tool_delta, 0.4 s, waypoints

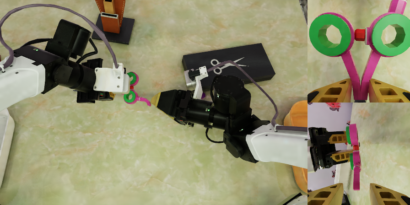R 32 597 277, -89 30 34, 36 92 14, 29. L -86 623 329, 52 83 22, -3 28 -96, 18. Camera 707, 3 91 42, 100 -4 0

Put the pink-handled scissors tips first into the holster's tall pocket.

R501500493500501500501 L503490491505503496482
